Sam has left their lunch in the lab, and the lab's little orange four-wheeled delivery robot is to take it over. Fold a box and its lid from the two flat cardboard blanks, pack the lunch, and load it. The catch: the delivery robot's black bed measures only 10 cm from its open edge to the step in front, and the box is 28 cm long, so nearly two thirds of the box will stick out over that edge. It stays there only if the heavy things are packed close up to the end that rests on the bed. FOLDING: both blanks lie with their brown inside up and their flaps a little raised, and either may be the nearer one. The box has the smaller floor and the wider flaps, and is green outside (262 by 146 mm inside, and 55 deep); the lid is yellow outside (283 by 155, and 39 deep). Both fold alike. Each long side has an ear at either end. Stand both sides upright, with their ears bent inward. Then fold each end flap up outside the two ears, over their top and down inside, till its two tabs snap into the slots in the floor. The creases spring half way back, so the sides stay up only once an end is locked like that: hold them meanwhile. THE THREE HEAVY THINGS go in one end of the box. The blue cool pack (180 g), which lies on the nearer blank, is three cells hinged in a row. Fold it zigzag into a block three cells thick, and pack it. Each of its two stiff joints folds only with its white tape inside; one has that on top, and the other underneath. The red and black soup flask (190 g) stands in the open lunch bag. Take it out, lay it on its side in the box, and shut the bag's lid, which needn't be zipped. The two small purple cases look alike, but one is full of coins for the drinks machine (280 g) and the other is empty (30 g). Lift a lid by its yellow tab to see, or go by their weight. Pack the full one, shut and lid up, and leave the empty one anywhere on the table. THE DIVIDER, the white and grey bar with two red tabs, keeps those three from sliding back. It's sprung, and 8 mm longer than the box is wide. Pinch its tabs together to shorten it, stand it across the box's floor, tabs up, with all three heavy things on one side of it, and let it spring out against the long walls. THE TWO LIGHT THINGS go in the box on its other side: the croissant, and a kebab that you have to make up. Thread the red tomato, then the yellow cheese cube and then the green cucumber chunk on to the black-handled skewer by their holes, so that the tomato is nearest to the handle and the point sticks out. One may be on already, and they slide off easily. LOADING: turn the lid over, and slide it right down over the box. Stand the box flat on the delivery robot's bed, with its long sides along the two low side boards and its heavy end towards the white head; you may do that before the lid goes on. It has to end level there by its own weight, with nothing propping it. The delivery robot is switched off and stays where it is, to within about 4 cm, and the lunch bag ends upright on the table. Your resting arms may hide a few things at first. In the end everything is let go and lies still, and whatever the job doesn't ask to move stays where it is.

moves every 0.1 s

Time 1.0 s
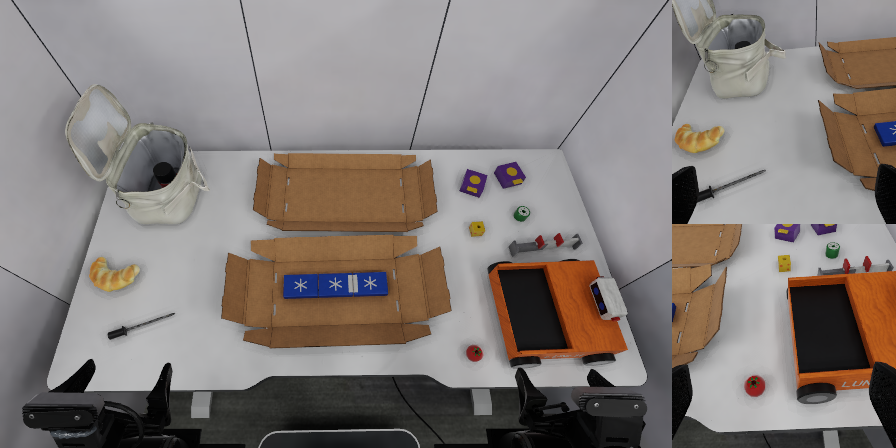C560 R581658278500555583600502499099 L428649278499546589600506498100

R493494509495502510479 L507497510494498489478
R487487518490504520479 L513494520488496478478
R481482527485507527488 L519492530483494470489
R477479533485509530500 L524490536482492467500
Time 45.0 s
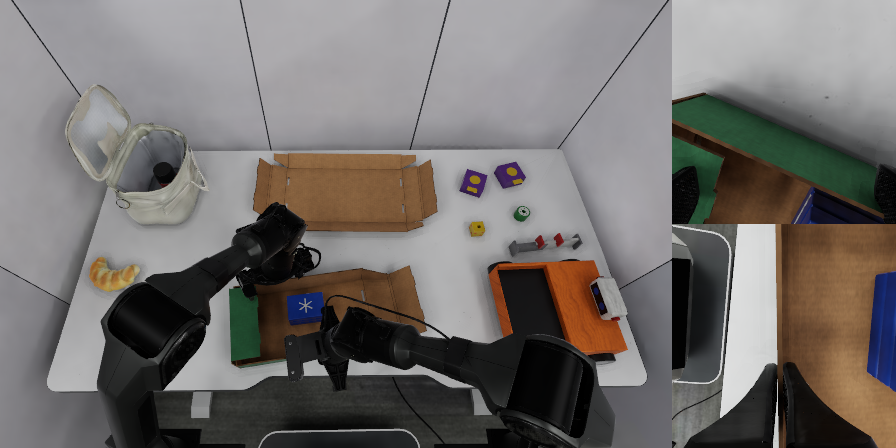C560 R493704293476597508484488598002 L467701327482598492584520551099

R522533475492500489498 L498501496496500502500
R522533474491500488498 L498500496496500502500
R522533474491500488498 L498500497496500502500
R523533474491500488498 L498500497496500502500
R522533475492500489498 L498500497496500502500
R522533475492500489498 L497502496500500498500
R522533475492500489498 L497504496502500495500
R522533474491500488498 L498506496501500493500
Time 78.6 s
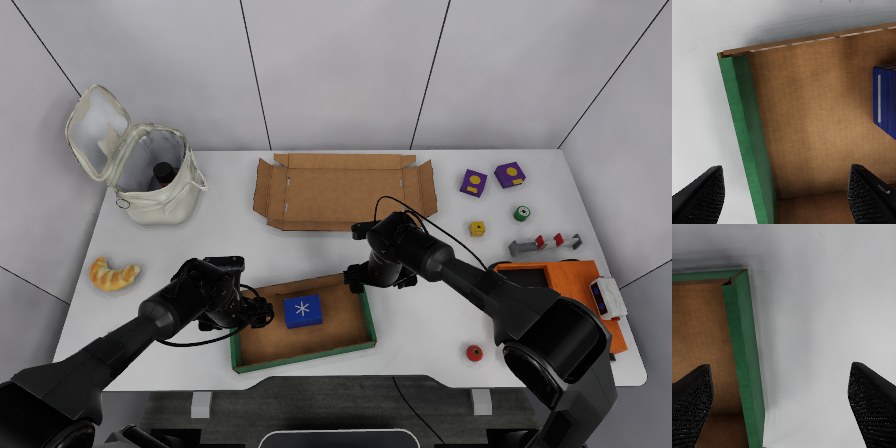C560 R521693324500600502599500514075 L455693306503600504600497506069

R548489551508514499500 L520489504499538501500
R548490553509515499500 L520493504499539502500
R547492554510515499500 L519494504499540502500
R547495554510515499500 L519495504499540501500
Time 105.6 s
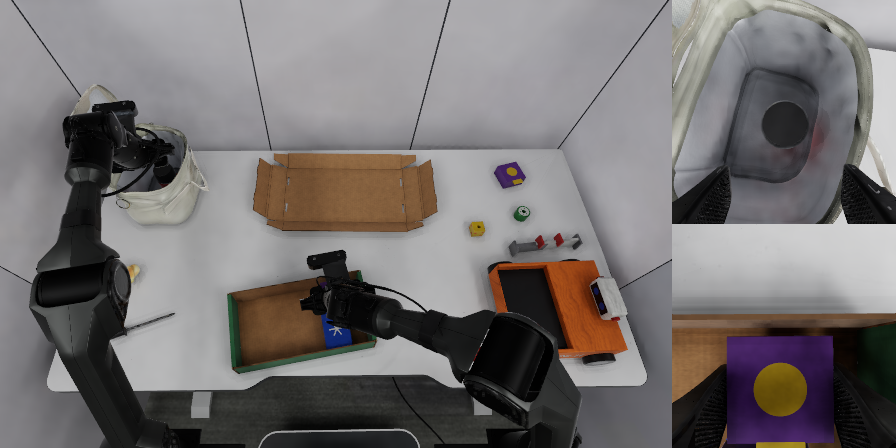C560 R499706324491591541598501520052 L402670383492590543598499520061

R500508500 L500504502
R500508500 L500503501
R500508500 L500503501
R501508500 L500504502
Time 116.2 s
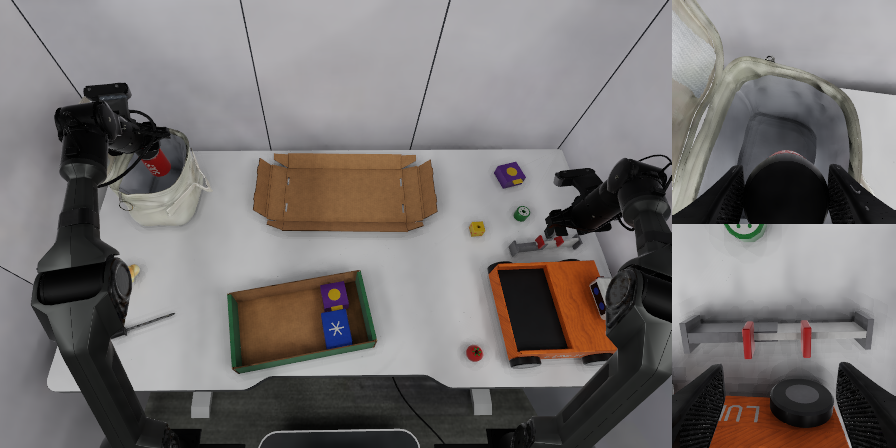C560 R621691355500599511599499512061 L401660390491583556598499518046

L503441492510499501500
L505459492508499501500
L506468493506499500500
L508473492505499500500
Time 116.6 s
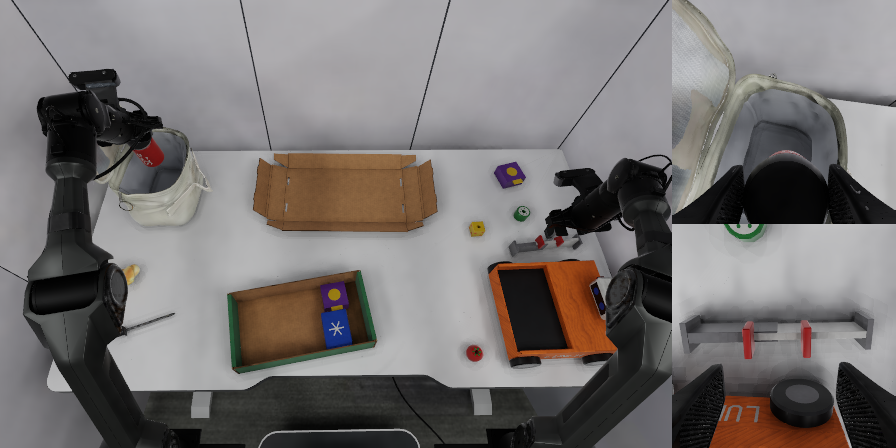C560 R621691355500599511599499512061 L402651388490581558598499518046

L511476491505499500500
L523480479505500500500
L533482470506500500500
L543483462507500500500
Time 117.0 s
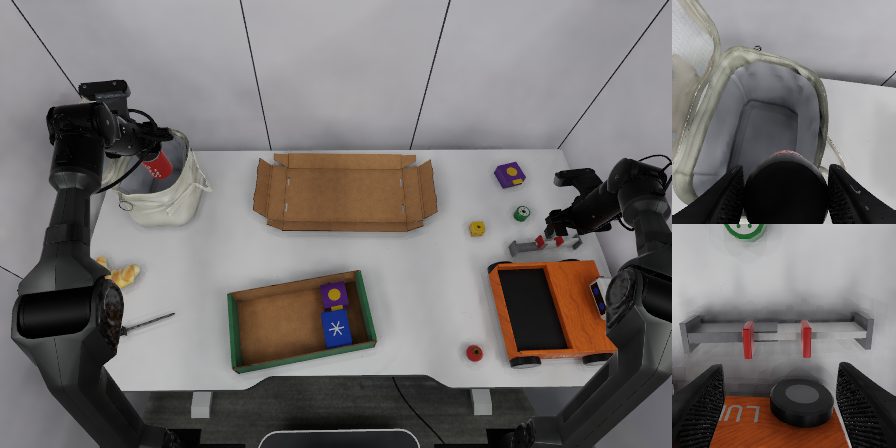C560 R621691355500599511599499512061 L410652379491582556598499518046

L548483459508499500500
L549486458507499498500
L548490458505498497500
L547496458502498493500
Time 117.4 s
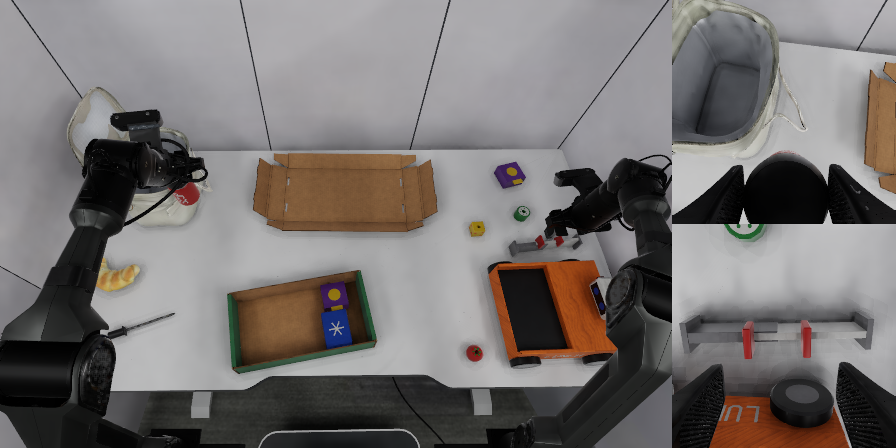C560 R621691355500599511599499512061 L426653363492583555598498518046

L547502459499498491500
L548506459497498489500
L548508458496498489500
L548510456494498489500
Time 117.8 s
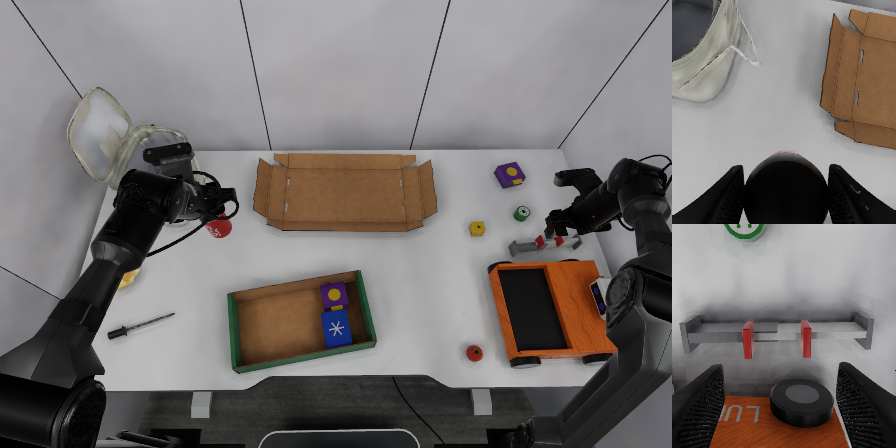C560 R621691355500599511599499512061 L442659349499588548598491519046

L548512455493499490500
L548513455491499490500
L549514454491500491500
L550514454490500492500
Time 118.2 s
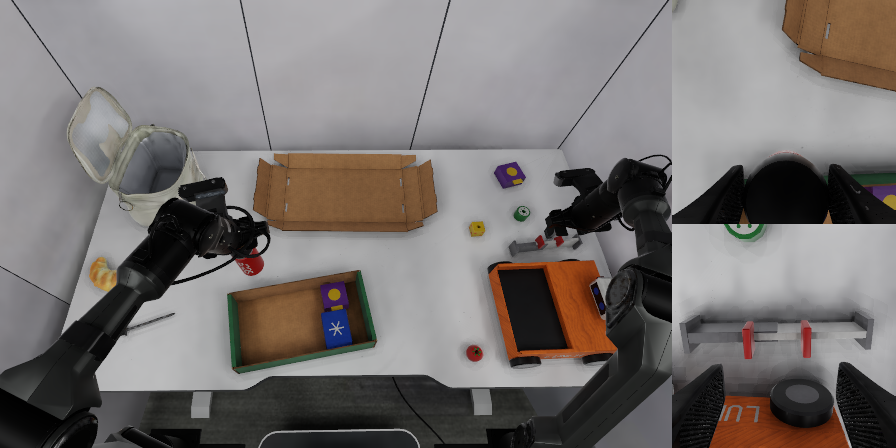C560 R621691355500599511599499512061 L457667334505593537597487520046

L550514453489501493500
L550515453489501495500
L549516453488501496500
L549518453488501498500
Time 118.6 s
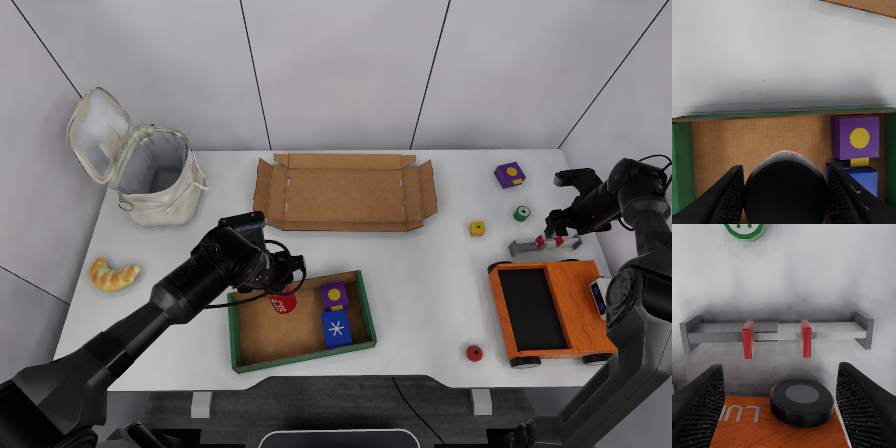C560 R621691355500599511599499512061 L473673319510596525597486518046

L549521452487501499500
L533514467491500499500
L517506482495499499500
L506499494
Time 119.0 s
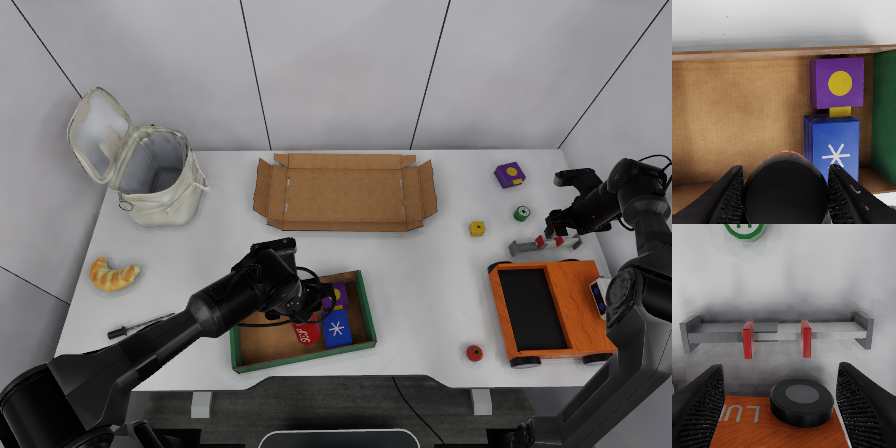C560 R621691355500599511599499512061 L483678310510598516598487517046

L502497498
L502497499
L502497499
L502497499
L502497499
L502497499
L502497499
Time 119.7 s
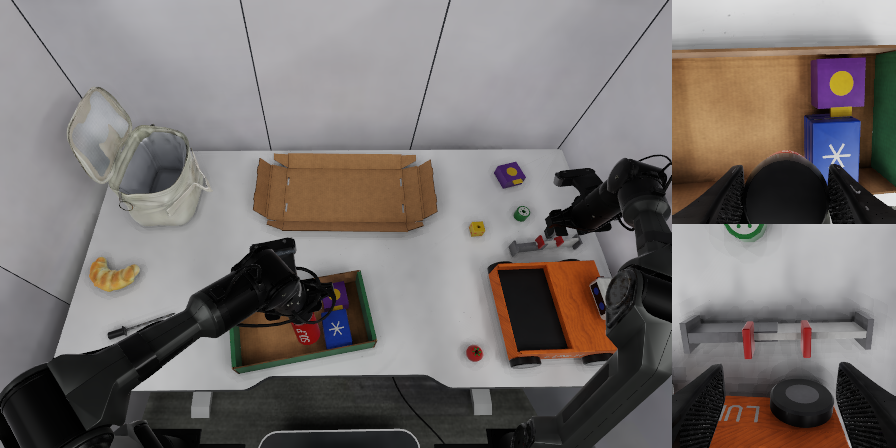C560 R621691355500599511599499512061 L483678310510598516598488518046

L502497499
L503497500
L502497501
L502497501
L502497501
L502497501
L502497501
L502497501
L502498501
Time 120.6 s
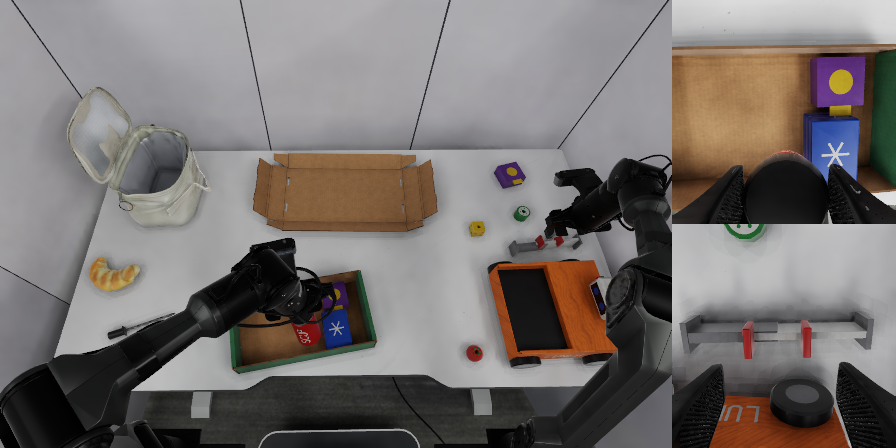C560 R621691355500599511599499512061 L483678309510598516597487519046

L502498501
hold
hold
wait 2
L500512500497500503500
